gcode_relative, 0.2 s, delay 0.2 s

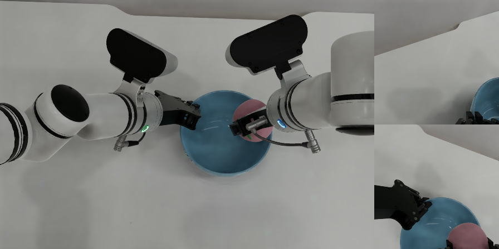R 426 -96 126, 33 18 -93, 49 -87 0, 48. L 468 4 68, 43 -46 -78, -57 -80 16, 4. Camera 96 -2 838, 41 1 -91, 3 -100 0

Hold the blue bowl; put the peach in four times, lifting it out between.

T1 G91 G1 X-1.4 Y8.9 Z-13.5 A0.0 B0.0 C0.0 S42.4
T2 G91 G1 X0.0 Y0.0 Z0.0 A0.0 B0.0 C0.0 S0.0
